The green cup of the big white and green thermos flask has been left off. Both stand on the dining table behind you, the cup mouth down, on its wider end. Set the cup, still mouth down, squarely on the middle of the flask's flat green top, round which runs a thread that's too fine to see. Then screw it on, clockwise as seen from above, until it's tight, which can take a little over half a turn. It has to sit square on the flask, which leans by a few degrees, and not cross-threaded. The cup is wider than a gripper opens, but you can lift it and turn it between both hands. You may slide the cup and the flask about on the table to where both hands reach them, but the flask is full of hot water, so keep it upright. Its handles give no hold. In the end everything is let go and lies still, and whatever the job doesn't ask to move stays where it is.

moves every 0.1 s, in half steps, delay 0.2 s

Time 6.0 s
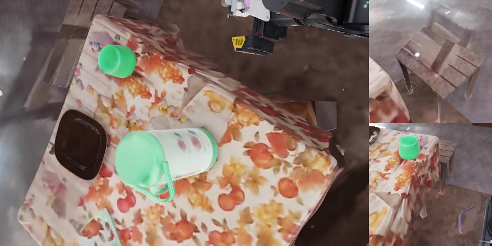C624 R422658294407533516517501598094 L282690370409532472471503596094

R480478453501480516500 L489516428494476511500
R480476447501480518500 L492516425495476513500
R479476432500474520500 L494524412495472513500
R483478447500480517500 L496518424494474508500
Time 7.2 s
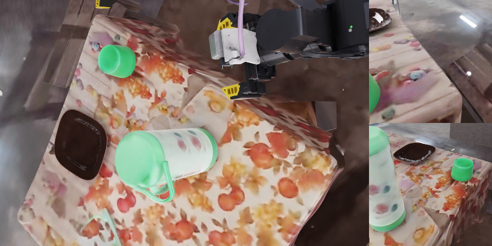C624 R414655269403518485485502599094 L279700335422519440439500579094

R491472445497480520500 L524520430494476506500
R492468442497478523500 L526516429494476508500
R492468433495476524500 L532522420494472508500
R494474445497480520500 L529520429494476506500
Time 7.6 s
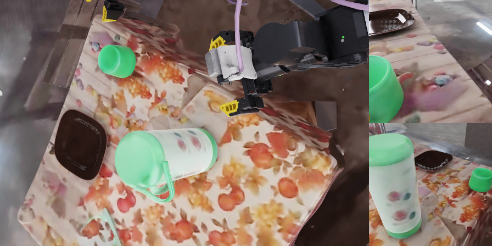C624 R412654261404512476476502597094 L282704324429515431430498572094

R497472453497482520500 L528516443496478504500
R497468459497484520500 L525510454496482504500
R498472460497484520500 L525510457494484503500
R501478463497486517500 L527516458494484500500
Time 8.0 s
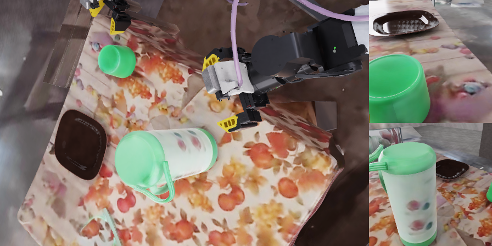C624 R411653254405507468468502595094 L285706315436513424424497564094

R502480468498488516500 L524516464496486498500
R502480473498490513500 L519512471496488498500
R502480476498490513500 L516512474496490498500
R502482479500492511500 L518514475496490498500
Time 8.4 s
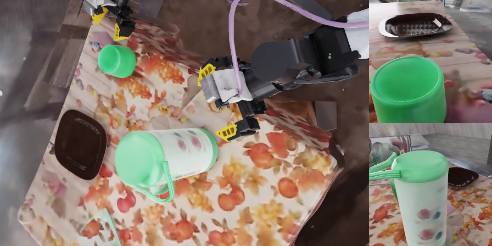C624 R410652250407502463463501593094 L287707309441510420420496559094

R502484476500490511500 L518516475497490497500
R502486476498490510500 L519516476497490497500
R503486480498492510500 L516512479497492497500
R505486485500494508500 L513512485497492497500
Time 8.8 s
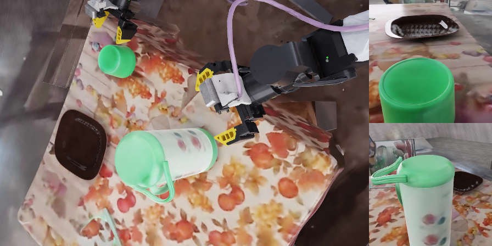C624 R409651248408500461461501592094 L288708307442509419418495557094

R506486489500494508500 L512512489497494494500
R504490490500496506500 L510512490497496494500
R504490490500496506500 L509510492497496494500
R506492492500496506500 L509510492497496494500
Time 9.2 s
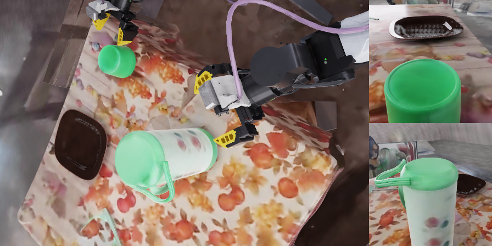C624 R409651247408498460460501592094 L289708306444509418417495556094

R504494493 L507510493499496496500
R503496494 L506508494
R502496496 L503504497
hold
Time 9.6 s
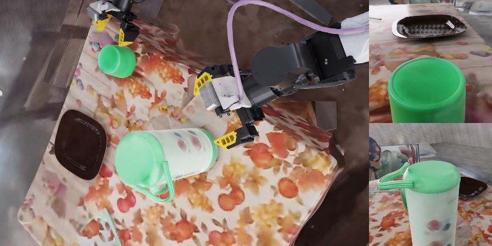C624 R410650246409496459459500591094 L290709305445509417416497555094

hold
hold
L488510476494500503500
L476518454490500507500
L471518453490500507500
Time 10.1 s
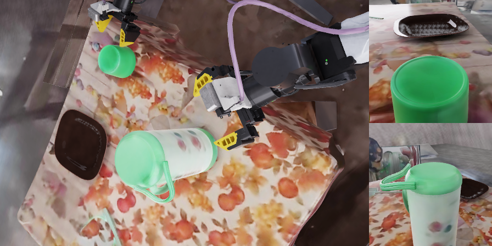C624 R410650246409496458458500591094 L290710304446509416416497554094

L463500458490504510500
L460478472491508514500
L457476478493510513500
L462486478494508508500
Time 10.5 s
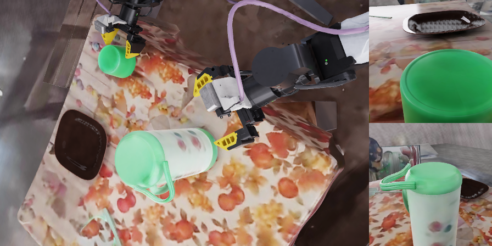C624 R410650246409496458458500591094 L289716295449506414414501551094

L468490481496506507500
L472492485497506506500
L475492488498506504500
L476492489498506504500
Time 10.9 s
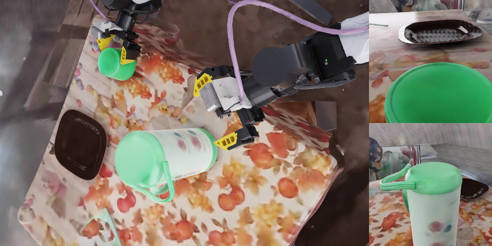C624 R410650246409496458458500591094 L285715291448502414414499552094

L473492489498506504500
L473494489499506501500
L478496494499506501500
L482496498499506501500
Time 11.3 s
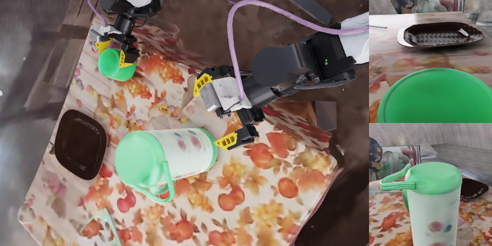C624 R410650246409496458458500591094 L284714289448501414414498552094

L483498502500506500500
L483498502500506500500
L483496502501506501500
L483496502501506501500
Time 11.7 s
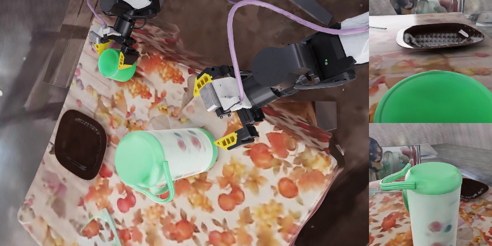C624 R410650246409496458458500591094 L283714288448501414414498552094

L486496502
L491498503
L496500501
hold
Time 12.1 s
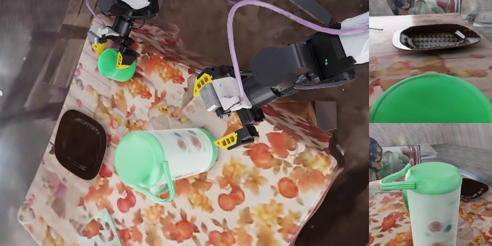C624 R410650246409496458458500591094 L282714288447501415415498553094

hold
hold
L500496500
L500496500
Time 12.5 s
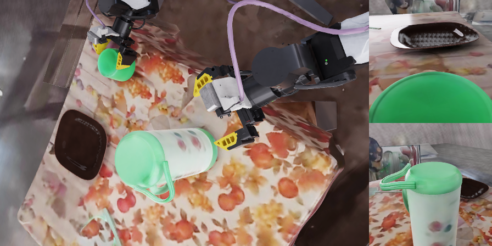C624 R410650246409496458458500591094 L281714288446501416416499554094

hold
L500496500
hold
hold
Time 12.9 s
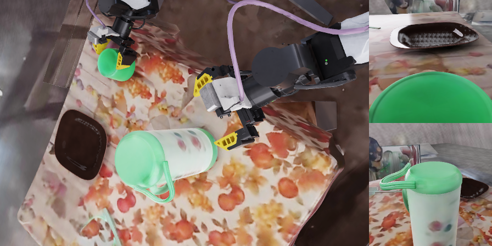C624 R410650246409496458458500591094 L281714288446501416416498554094

L501494499
L503492497
L500492492
L496492487
L496490487
L495490489
L493494490
L493494493
L496494496
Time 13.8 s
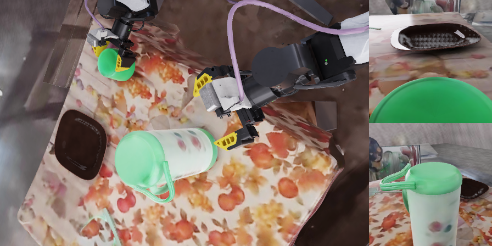C624 R410650246409496458458500591094 L281714286446501416416498554094

hold
hold
hold
L501498499499500499494
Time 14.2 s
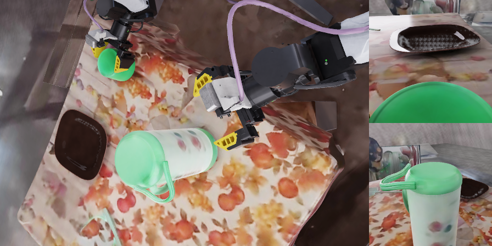C624 R410650246409496458458500591094 L280714286446501416416498554094

L501498499500500500494
L501498499499500501491
L501498499500500500492
L501498499500500500494
L501498499500500500504
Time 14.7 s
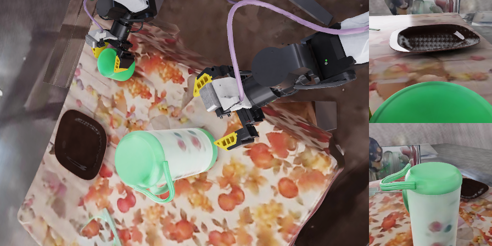C624 R410650246409496458458500591094 L280714286446501416416498554091

L516454496500496500500
L531408495500492500500
L561378489500484503500
L581364481498476507500
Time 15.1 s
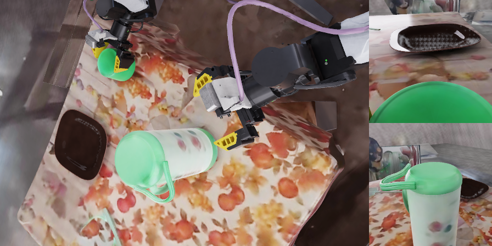C624 R410650246409496458458500591094 L282711286446503416416500554091

L594402474500470503500
L595448473504468496500
L593476473506468492500
L568490482504474493500
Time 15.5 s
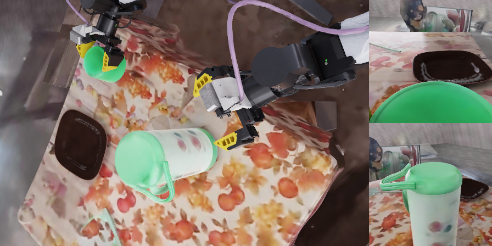C624 R410650246409496458458500591094 L291690283454498411411495546091

L571486482503474497500
L578482481503472500500
L594476477503470500500
L575474481501474501500
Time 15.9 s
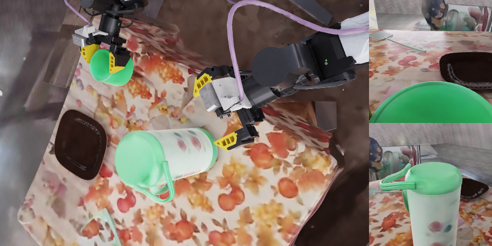C624 R410650246409496458458500591094 L303688279466502406406497534091

L574474482501474501500
L577478482503472500500
L591480480504468499500
L575482484503474500500
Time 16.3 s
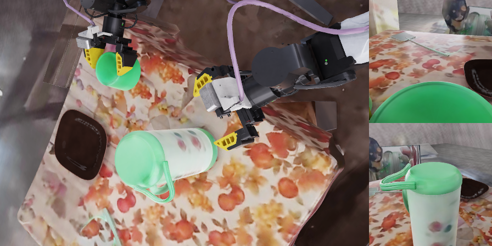C624 R410650246409496458458500591094 L313683276477501403403496523091

L573478483503474500500
L574476482504472499500
L584470478504468499500
L568476485503474497500
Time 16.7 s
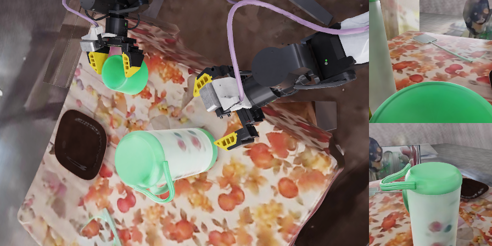C624 R410650246409496458458500591094 L324678272489502401401495511091

L575460481503470497500
L586444474504464496500
L590408464506458497500
L582378461504456502500
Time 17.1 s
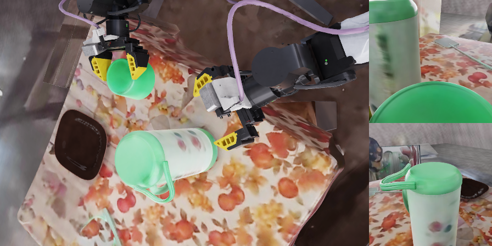C624 R410650246409496458458500591094 L337672267505503400400496495091

L550414477504470499500
L528468492507482493500
L514516503509490486500
L507520504506494489500
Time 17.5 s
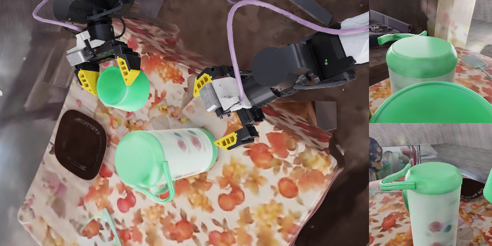C624 R410650246409496458458500591094 L345654261521503402403489479091

L506510503503494494500
L504510502502496496500
L503508503
L501506501
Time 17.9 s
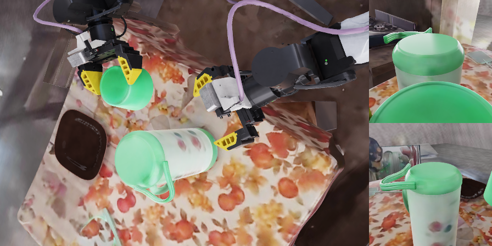C624 R410650246409496458458500591094 L347655262523504403403494477091

L499506501
L499506501
L497506500
hold
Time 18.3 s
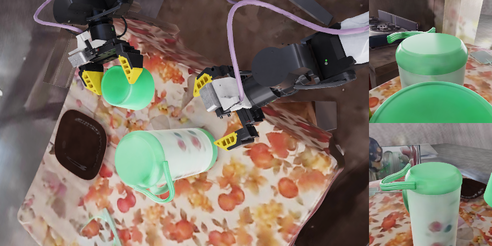C624 R410650246409496458458500591094 L347655262524504403403494476091

hold
hold
hold
L504456499501498501500
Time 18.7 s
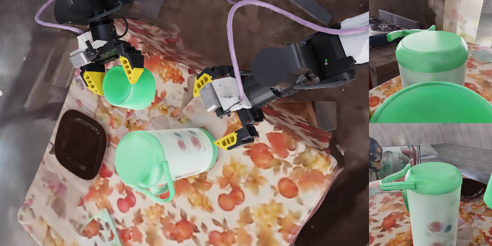C624 R410650246409496458458500591094 L347656262524505403403495476091

L507416496501496501500
L513376485500492503500
L523356475500488506500
L541380450501480504500
L544410428504476499500
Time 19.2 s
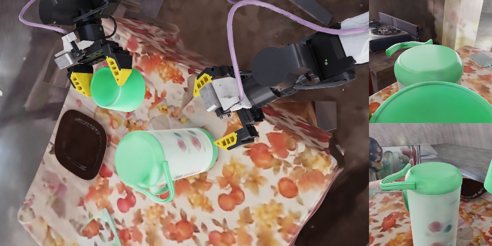C624 R410650246409496458458500591094 L346642259526505404404493474091

L536464413509478495500
L526498412512482492500
L519508421509486495500
L519498421504488499500
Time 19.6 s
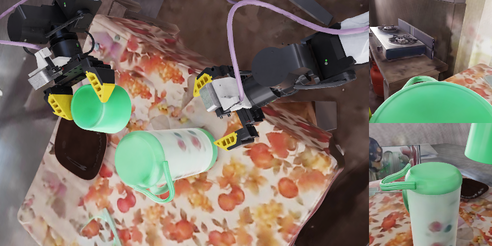C624 R410650246409496458458500591094 L353630248539505408408492461091

L520488420500488503500
L520484428498490504500
L519486435498492504500
L513488447500496503500
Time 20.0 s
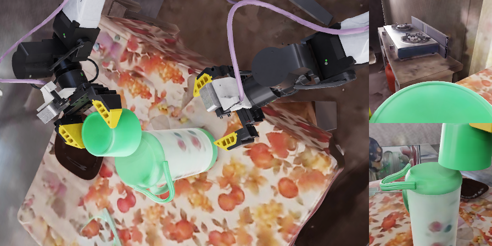C624 R410650246409496458458500591094 L357633234548507412412496452091

L511488454498496504500
L506488469
L505492473
L505494476
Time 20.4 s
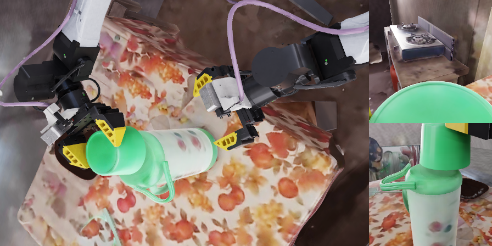C624 R410650246409496458458500591094 L359633225552507415415496447091

L506494475498500504500
L506492475
L502488482
L502492487
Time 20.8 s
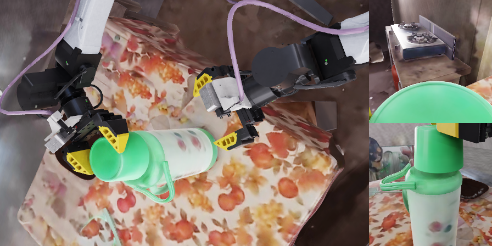C624 R410650246409496458458500591094 L360635222553508415415497447091

L500496489
L502500487
L502500487
L502500490
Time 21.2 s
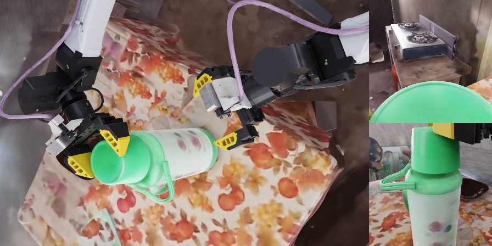C624 R410650246409496458458500591094 L360635221553508416415497447091

L500500492
L500500492
L500500492
L500500492
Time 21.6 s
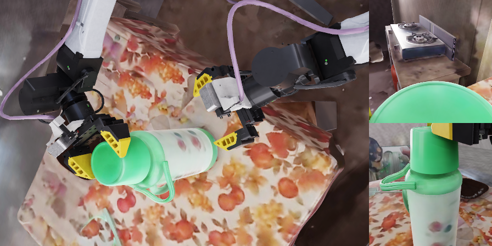C624 R410650246409496458458500591094 L360635221553508416415496447091

L500500494
L500498497
hold
hold
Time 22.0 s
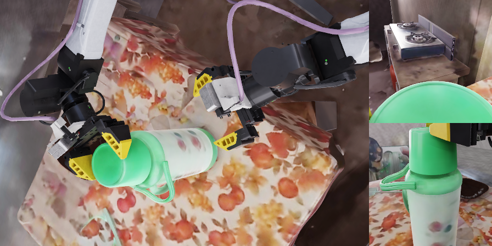C624 R410650246409496458458500591094 L360636220552508415415496447091

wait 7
L500502500
L500508500
L500508500
L500514500
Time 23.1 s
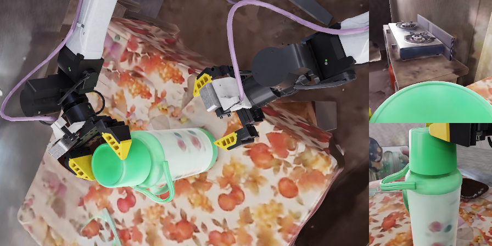C624 R410650246409496458458500591094 L360636220552508415415494448091

L500520500
L500526500
L500526500
L500520500
